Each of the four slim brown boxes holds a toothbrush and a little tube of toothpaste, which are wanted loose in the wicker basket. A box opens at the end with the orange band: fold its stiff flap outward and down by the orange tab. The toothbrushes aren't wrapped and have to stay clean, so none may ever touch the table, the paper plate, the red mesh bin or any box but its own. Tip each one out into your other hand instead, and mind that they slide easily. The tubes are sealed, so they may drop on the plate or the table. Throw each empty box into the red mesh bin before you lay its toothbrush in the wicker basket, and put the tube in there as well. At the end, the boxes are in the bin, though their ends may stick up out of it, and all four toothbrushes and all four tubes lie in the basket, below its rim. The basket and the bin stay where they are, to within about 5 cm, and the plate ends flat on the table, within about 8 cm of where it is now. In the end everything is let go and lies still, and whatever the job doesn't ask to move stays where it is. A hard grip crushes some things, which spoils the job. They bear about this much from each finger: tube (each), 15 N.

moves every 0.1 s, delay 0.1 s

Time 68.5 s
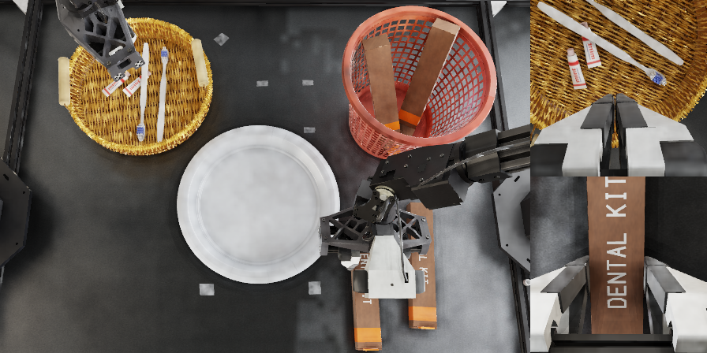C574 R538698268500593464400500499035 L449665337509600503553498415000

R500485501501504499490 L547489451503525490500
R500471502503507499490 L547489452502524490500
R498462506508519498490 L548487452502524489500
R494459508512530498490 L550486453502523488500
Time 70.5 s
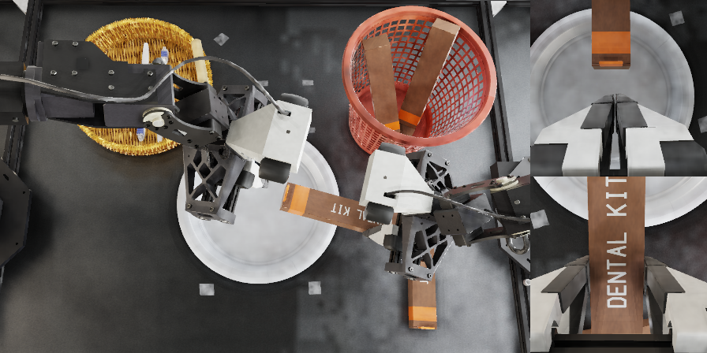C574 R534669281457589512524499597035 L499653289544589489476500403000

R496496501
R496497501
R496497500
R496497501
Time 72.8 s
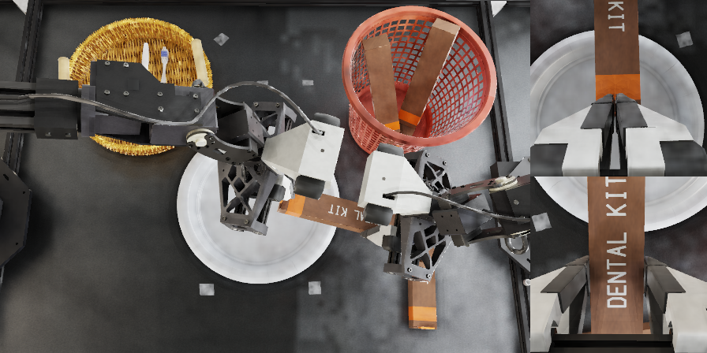C574 R533669281456589511523499597035 L507661287544589489476500403000

L480502504
L478503506
L480510507
L482516506
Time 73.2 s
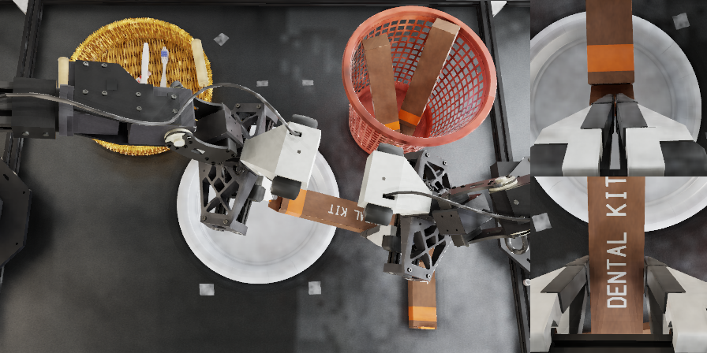C574 R533669281456589511523499597035 L501662288544589489475500403000

L488522504
L494524503
L502523501
L507525499
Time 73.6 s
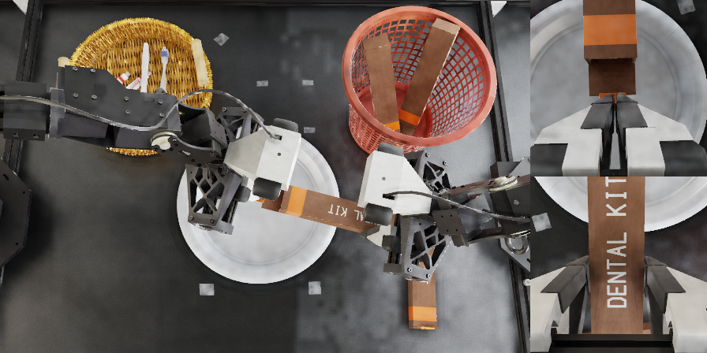C574 R533669281456589511523499597035 L498667288545589489475500403000

L505518499
L502511499
L501505500
L500504500
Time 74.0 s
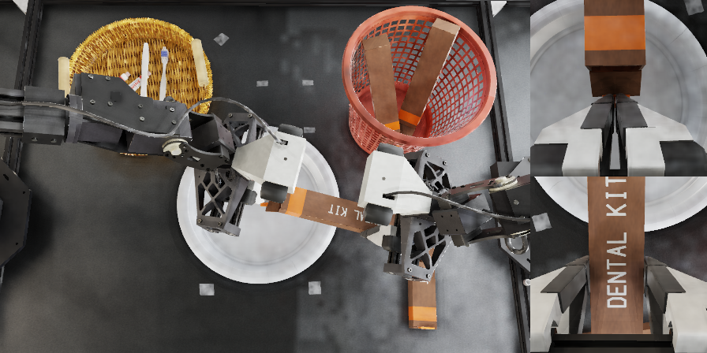C574 R533669281456589511523499597035 L499672289545589489476500403000

L500505499
L500504499
L500503500
hold
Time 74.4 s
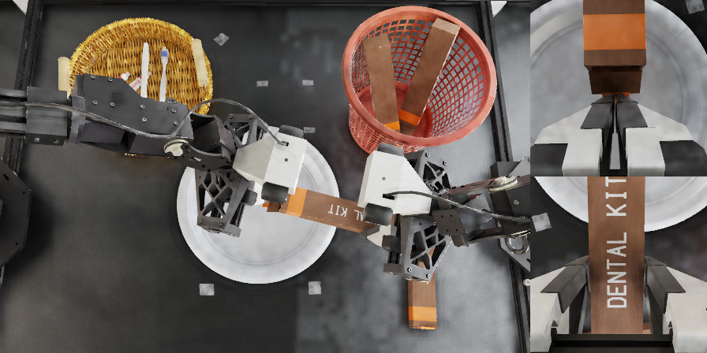C574 R533669281456589511523499597035 L499673289544589489476500403000

hold
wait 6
R500493501499501495490 L494507501
R500486501498501490490 L488514502
R499483501497500486490 L483529503
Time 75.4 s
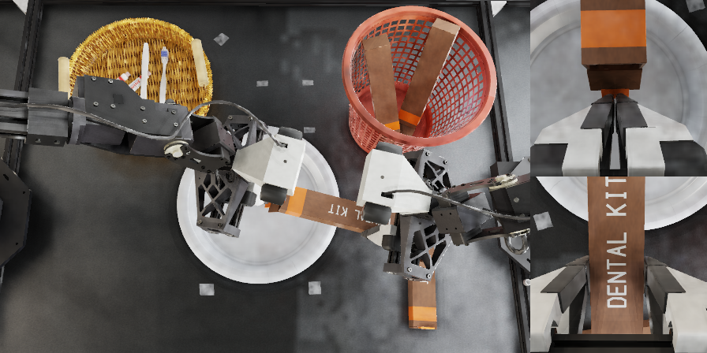C574 R533667281458590511523499597035 L499675289544589489476500403000

R499485501496500484490 L481538505
R499486500496500483490 L484543505
R498486500496501483490 L488544504
R498488500496500483490 L492534502
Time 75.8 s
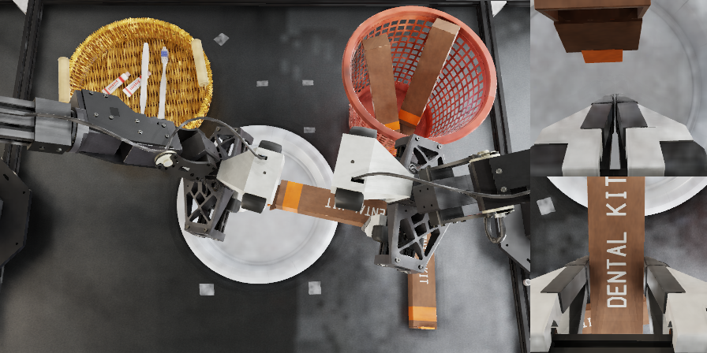C574 R532660281474596508523499597035 L494687289545589489475501403000

R497489500496500483490 L495524502
R496489501496500484490 L496513502
R496489500496500484490 L496507501
R496490501496500484490 L497504501
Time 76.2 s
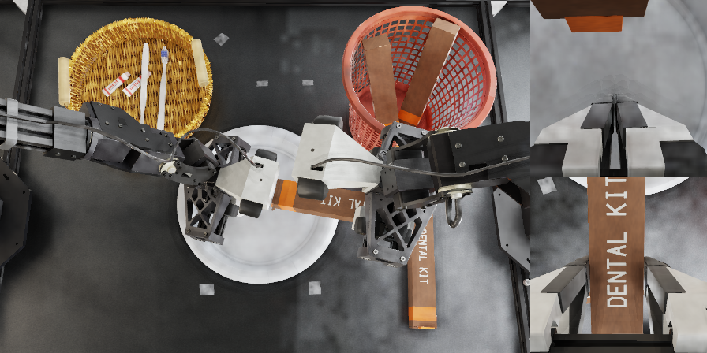C574 R530655281493600503524498597035 L493694289545589489475500403000

R495490501496499484490 L496504501
R497494500497499489490 L496503501
R500499499498499494490 L496503501
L497502501
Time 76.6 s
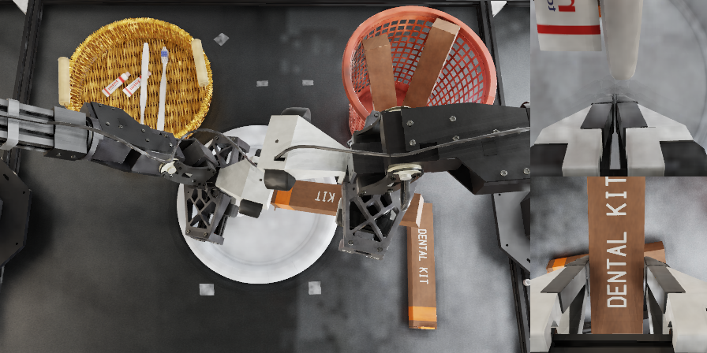C574 R528651282507600500524498597035 L493694290545589489476500403000

R501502499 L498501501
R501502499
R501502499
hold
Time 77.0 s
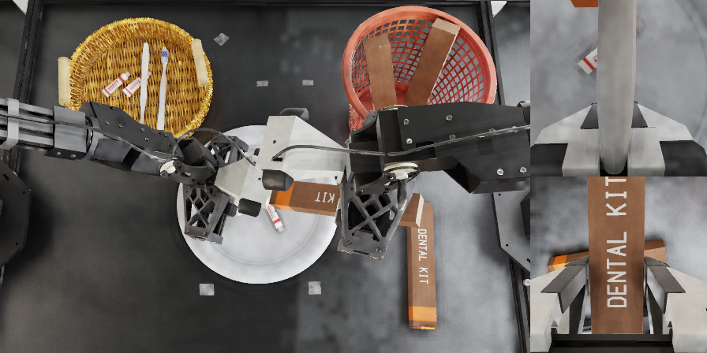C574 R528651282508600500523499597035 L492695290544589489476500403000

hold
R505509499501500506490 L499500500
R509517498503500512490 L498500500
R512522497504500516490 L497500501
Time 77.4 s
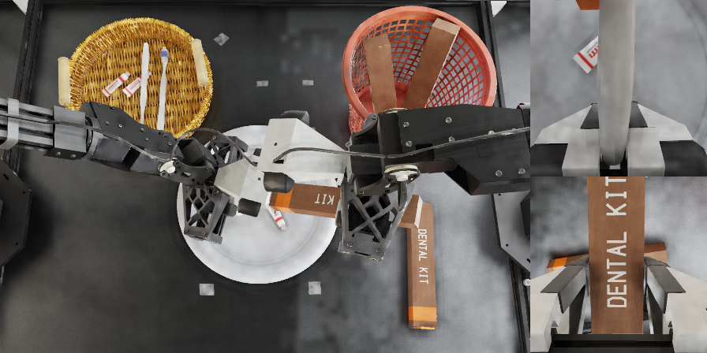C574 R529654282505600500523499597035 L492695290544589489476500403000

R513524495505499518490 L497499500
R512525495505499518490 L497498501
R510526495505499517490 L498497501
R507518496503499511490 L501495501
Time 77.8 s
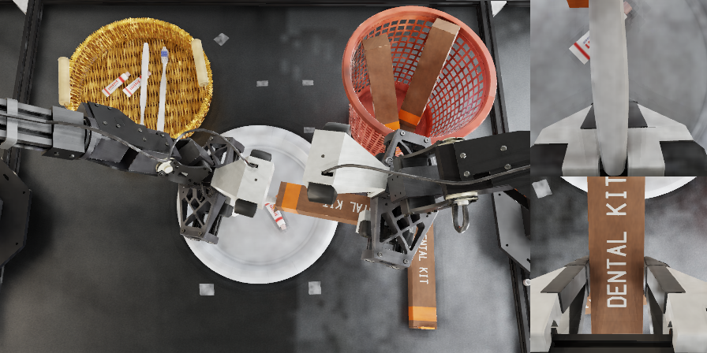C574 R532661281487599504524499597035 L490696290543590489476499403000

R505509497501499505490 L502495501
R504503499 L502495501
R503502499 L502495501
R503502499 L502495501
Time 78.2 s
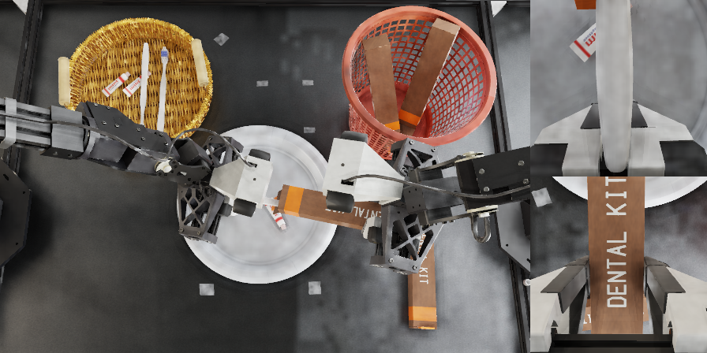C574 R533665281477597506524499597035 L490696290543590489476499403000

R503502499 L502496500
R502501499
R501501499
R501501499
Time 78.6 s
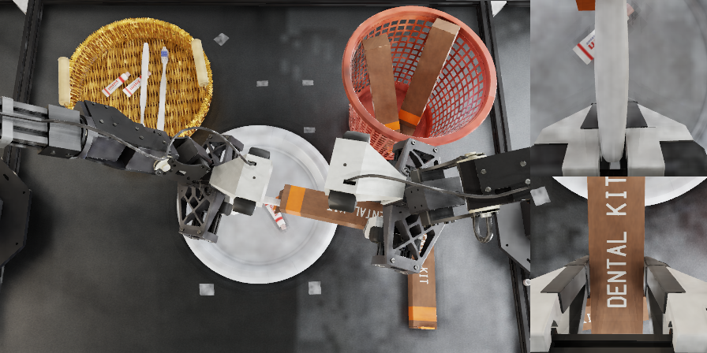C574 R533665281477597506524499597035 L490695290544589489476500403000

hold
hold
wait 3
L498494500500500500540
L496488501500500500540
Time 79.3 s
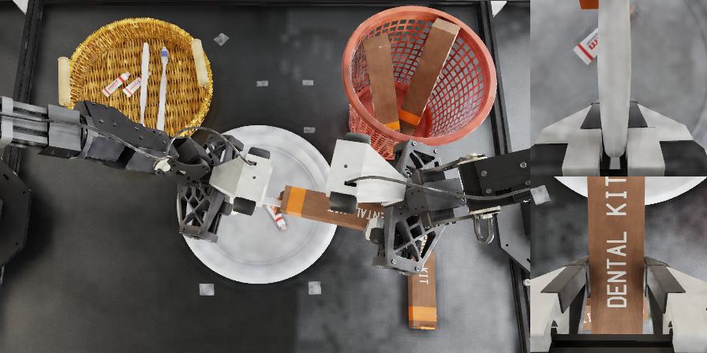C574 R533665281477597506524499597035 L490695290544589489476500403005

L494478501500500500540
L492471502499500501529
L494467503500500501516
L496467503500500501506
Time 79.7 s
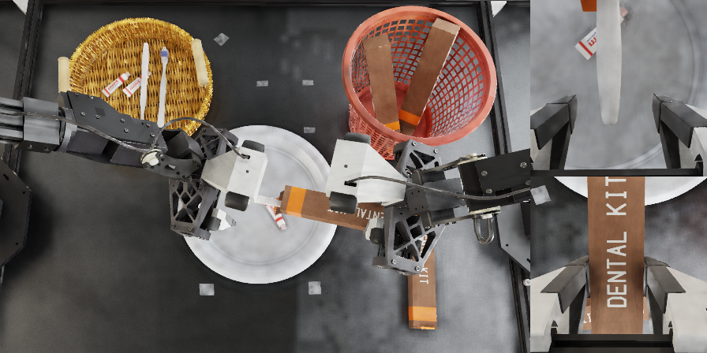C574 R533665281477597506524499597035 L489688290544589488475499403054

L510470500
L520474498
L529481495
L534487492
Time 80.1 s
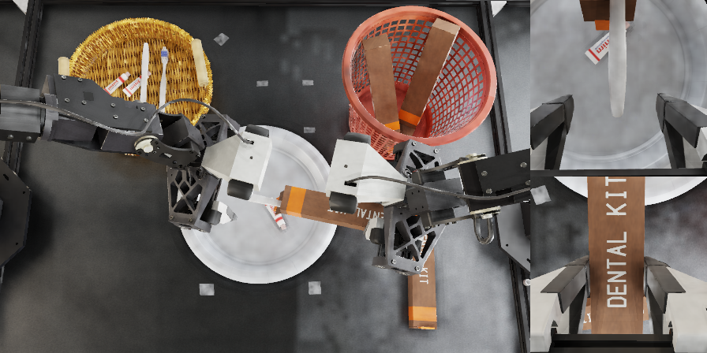C574 R533665281477597506524499597035 L491677291544589489476499403059

L530494491
L525497493
L516499496
L509499498
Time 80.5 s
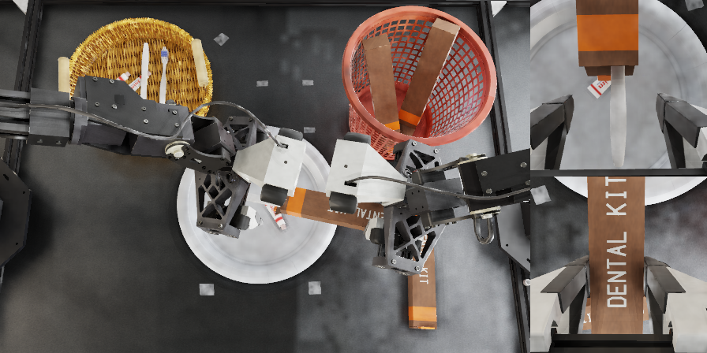C574 R533665281477597506524499597035 L500674288543589488476499403059

L505500498
L504500499
L504500498
L504500498
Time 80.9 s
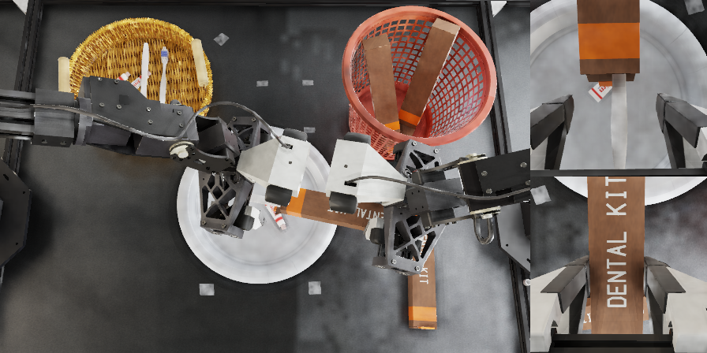C574 R533665281477597506524499597035 L500674288543589489476499403059

L503500498
L502500500
hold
hold
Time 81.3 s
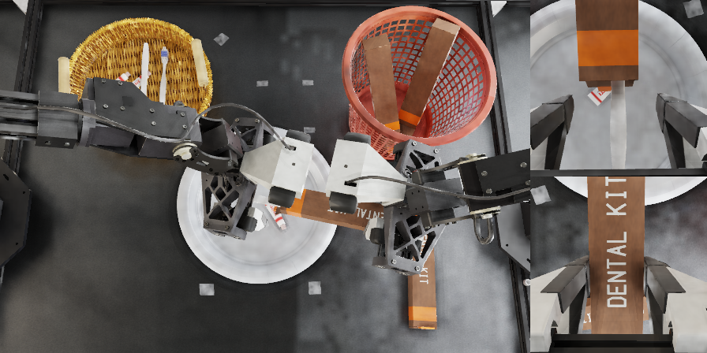C574 R533665281477597506524499597035 L501674288543589489476499403059

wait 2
L500500499500500500460
L500500499500500500460
L500500499500500500460
L500500498500500500474
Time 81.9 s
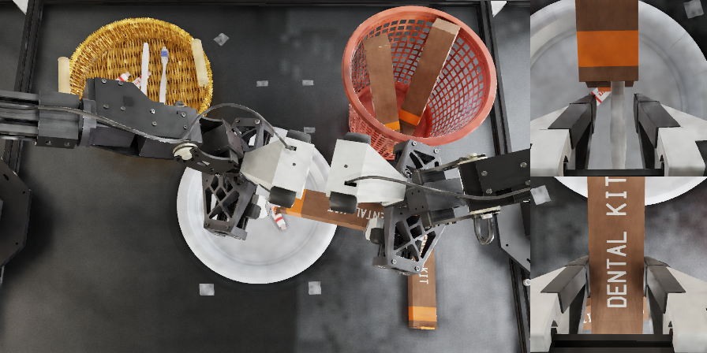C574 R533665281477597506524499597035 L501674288543589489476499403019

L500500499500500499488
L500500498500500499490
L500500499500500500490
L498501499500500500490
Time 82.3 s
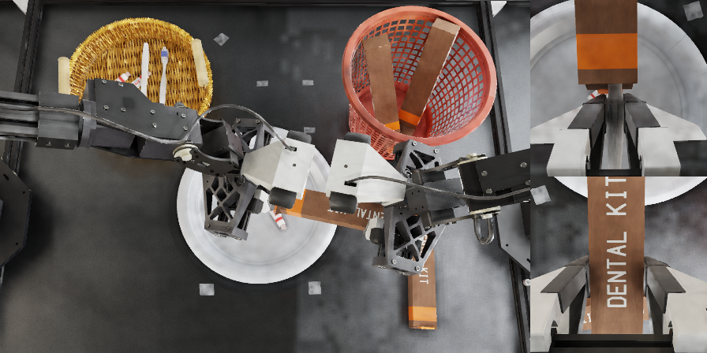C574 R533665281477597506524499597035 L502674288544589489476500403010

hold
hold
R505498498 L495499501
R512498497 L491498502
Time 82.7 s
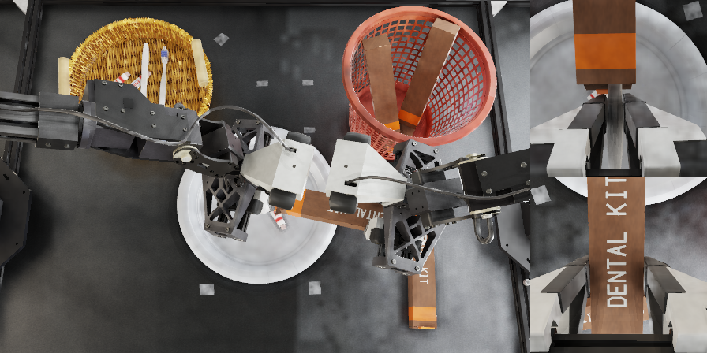C574 R534665281477597506524499597035 L501674287544589489476500403010

R525496494 L484499504
R536495491 L478501506
R544494489 L473502508
R548495489 L471503509
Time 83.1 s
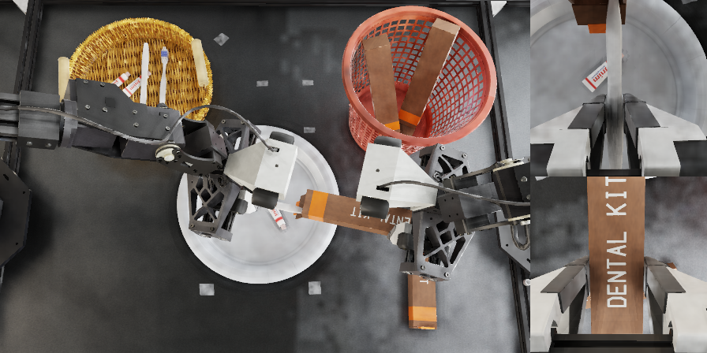C574 R542663278476597506524500597035 L496675288544589488476499403010

R542480492496505500490 L466499518498491502491
R536466496492512501490 L462494525497482504491
R523452501486519502490 L464492532495473506491
R511441503482523504490 L467493534495469506491
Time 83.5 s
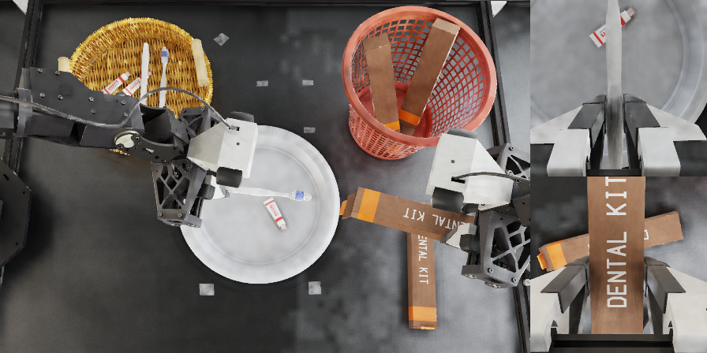C574 R557654276475597502533507594035 L484673293543590492490496401010

R502435508479525504490 L470495534496467506491
R499433510479525504490 L472495534497467506491
R498436515479527502490 L473496533497467505491
R498440519479527500490 L474496533498467504491
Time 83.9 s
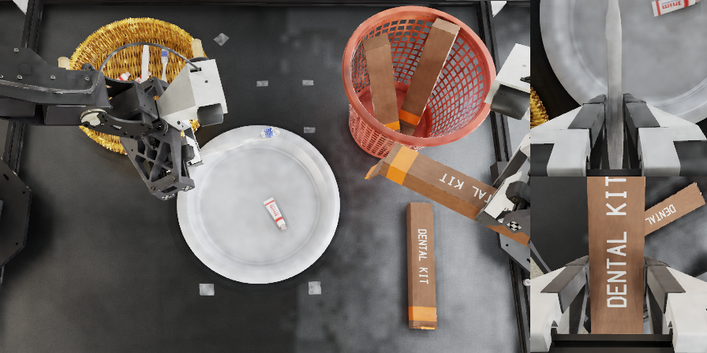C574 R559632278467594487558531575035 L474670304538592503532490406010

R497452530479530496490 L474498533498466504491
R497463538478532494490 L475500532499466504491
R496479545477532491490 L475504532500466505491
R497488549477531490490 L475506531500467505491
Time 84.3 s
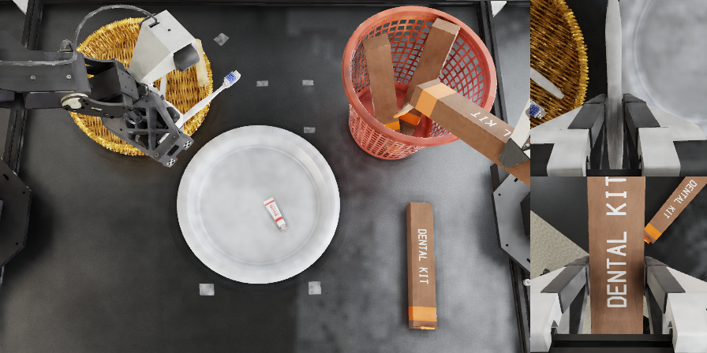C574 R559615289464590477582543539035 L466669315531594515570488430010

R497497552474528490490 L475510530501467505491
R497502553472526490490 L475513530501466506491
R498507553468521491490 L475519529502467508491
R499509553465518493490 L475522529503467509491
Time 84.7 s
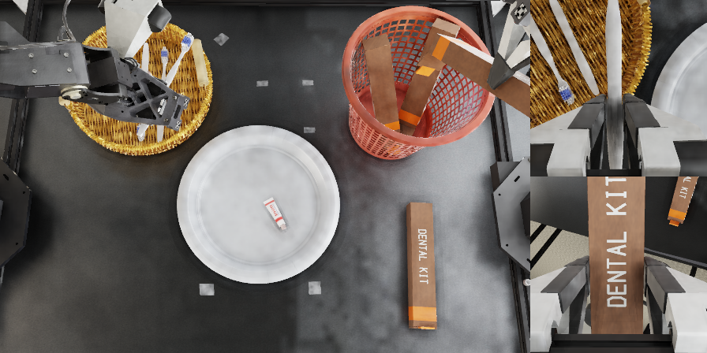C574 R558615307465585462593536494035 L459671324518595526594491467010

R499514551463514495490 L481519524504473507491
R499517550461511497490 L486515520504480506491
R499515540467507499490 L492510513503489504491
R500512530474504500490 L496505508501496503491
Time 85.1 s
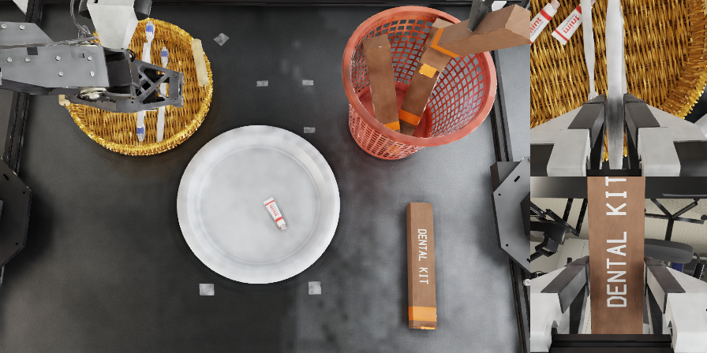C574 R558619322462569438592521467035 L453677331503595532600498497010

R499505517485501501490 L499502506
R499501508493500502490 L499501505
R499498503498500502490 L498502504
R500497503 L499502504
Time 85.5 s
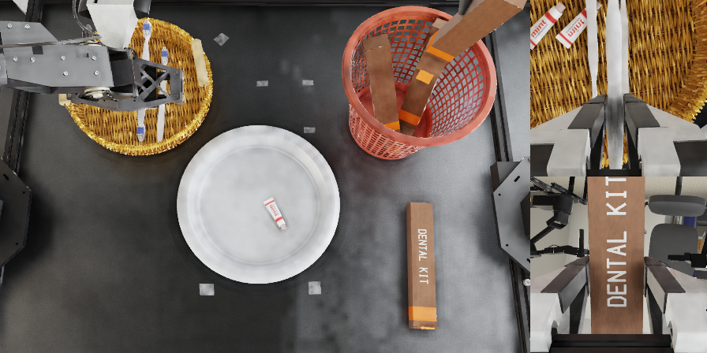C574 R558623329461554426591512461035 L452678332501595532600499500010

R500498503 L499501504
R500497502 L499500503
R500498501
hold
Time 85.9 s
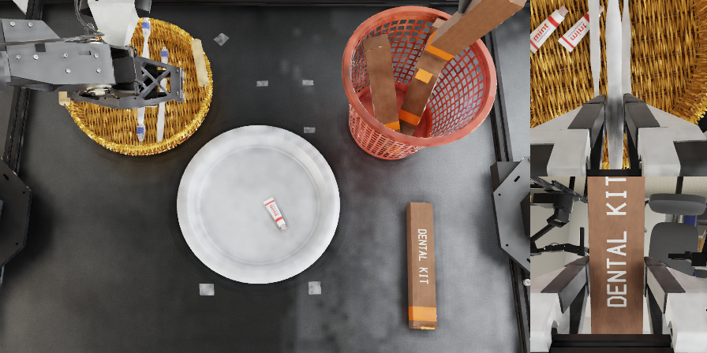C574 R557622330460554426591513461035 L452678333500595532600500500010

hold
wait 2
R500501500499500500524
R500501500499500500524
R501500501500500500520
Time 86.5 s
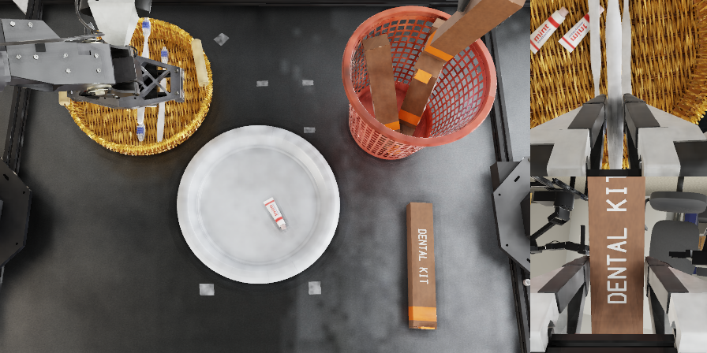C574 R557622330460553425591513460037 L452678333500595532600500500010

R502498502
R504493506 L500511500
R506489510 L500522500
R508482515 L499535499
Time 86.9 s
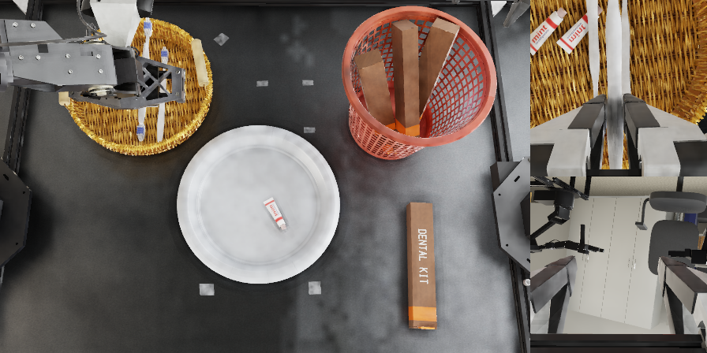C574 R558621331460553425591514461057 L452680333500594533600500500010

R510477518 L497543498
R508483512 L496537498
R503492506 L496527498
R500498501 L496515498
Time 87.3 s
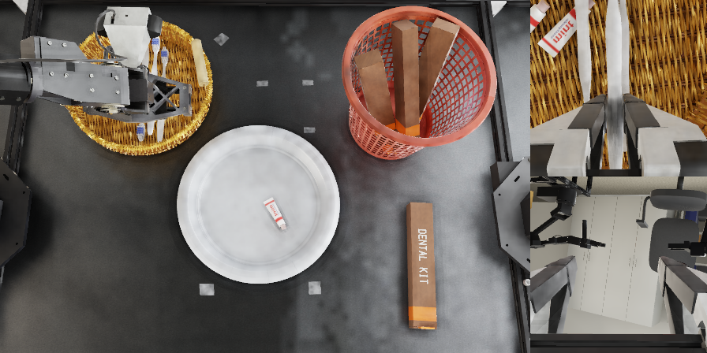C574 R561615336459553426591514460057 L453691333500594533600500500010

L496508498
L495504498
L495503498
L495503498
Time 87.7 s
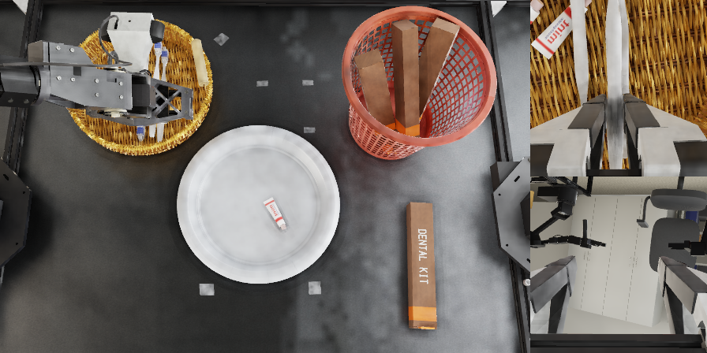C574 R561615337459553426591514460057 L453694333500594533600500499010

L495503498
L496502499
L498501499
hold
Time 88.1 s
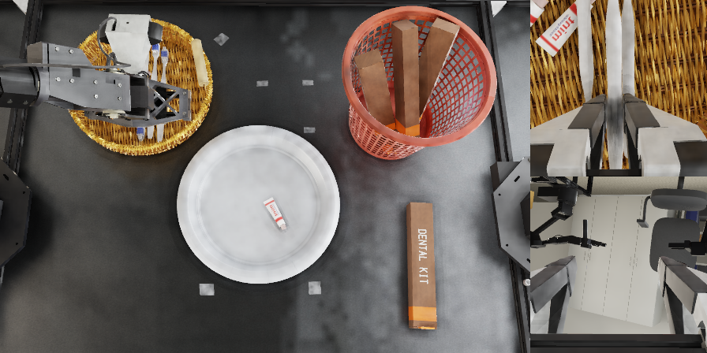C574 R561615337459553426591513460057 L452694333500595533600500500010

hold
hold
hold
R499494500507499504500 L500499500501500500519
R500487500514498507500 L500499500500500500519
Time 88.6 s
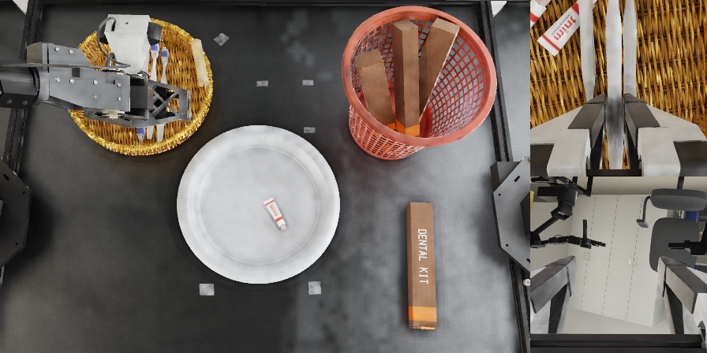C574 R561615337459553426591514460057 L452694333499595533600500500012

R500479492526494513500 L500497500500500500514
R501475484533491517500 L500496500
R500479472535487518500 L503480499
R499485464534484517500 L504467498
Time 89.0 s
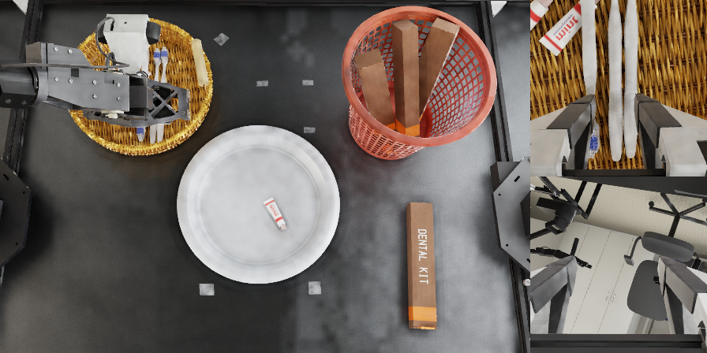C574 R561608334455566440589539476057 L451694333499595533600501501027

R498493458532481515500 L522458484498497498500
R499499455530479514500 L539456469494493497500
R499502455528476513500 L554471454492491496500
R499504456527475513500 L560486449491488496500
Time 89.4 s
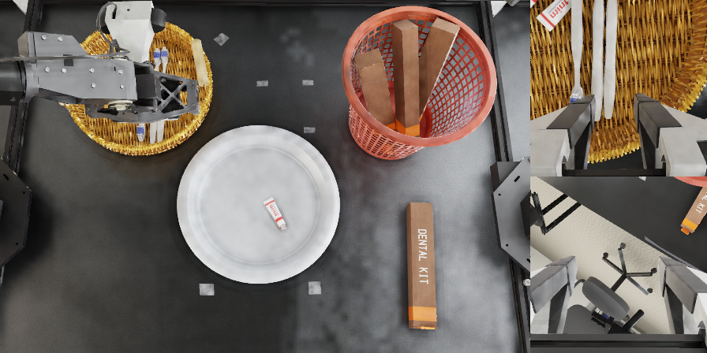C574 R560604318452577458579558518057 L458681327498596529600500507027

R499505458526473513500 L562497447490486497500
R499505460525472513500 L563500447489486497500
R498506463523471512500 L562500447489485497500
R498508464522470511500 L563500446489484497500
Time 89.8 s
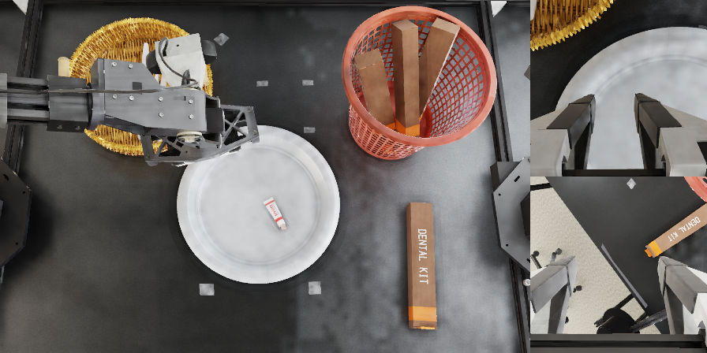C574 R561604302451581468554557562057 L479680309497599517597498526027

R498511467521469511500 L562505446489484497500
R497515469520467511500 L560510447489484497500
R497522474519467510500 L544521461492489497500
R497528476519467508500 L528529475495494498500
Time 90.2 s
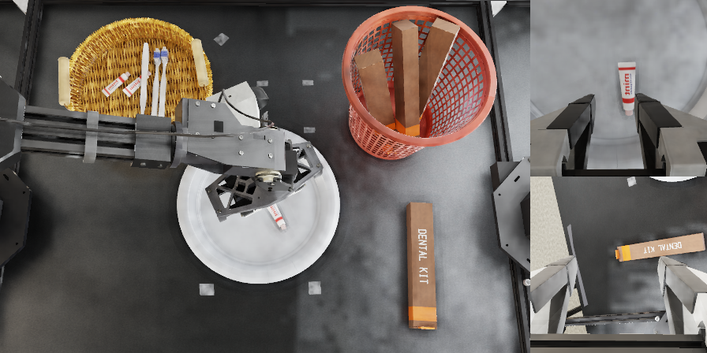C574 R561606289450582471514541590057 L499685292497600504589501545027

R497539483519467506500 L515528488497497498500
R497548487519467505500 L509524495499498498500
R497558495518469502500 L506517497
R498564500517470500500 L503513498
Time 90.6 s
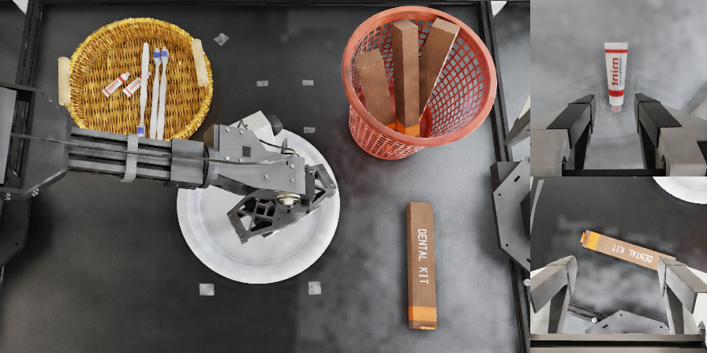C574 R561616282453583471475519595057 L504695287498600501587502548027

R499567502517470498500 L501509498
R499567502516470497500 L501506498
R500567502515469495500 L501502498
R500567502514468494500 L501499498
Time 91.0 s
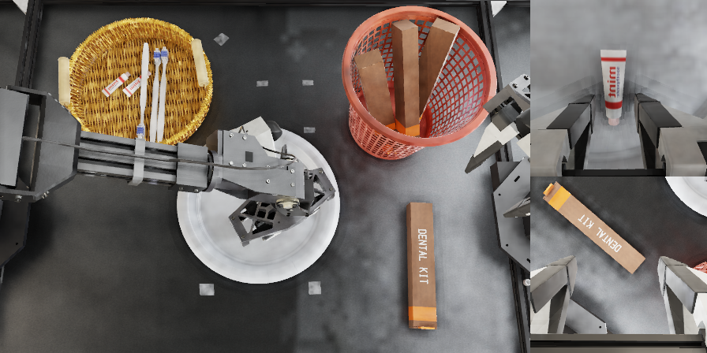C574 R561637282462589474439498580057 L504699287498600501587501549027

R501565501512466492500 L501498498
R502564501512466491500 L501498498
R504563501510465490500 L501498498
R505562500509464489500 L501498498
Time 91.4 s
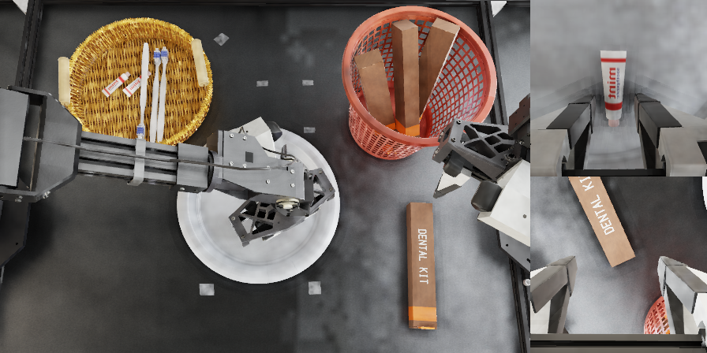C574 R561660283480595477409491540057 L504700287499600501587501549027

R505551500506471490500 L501498498
R505541500504477491500 L501498498
R506526501502487494500 L501498499
R506515501501495496500 L501498498
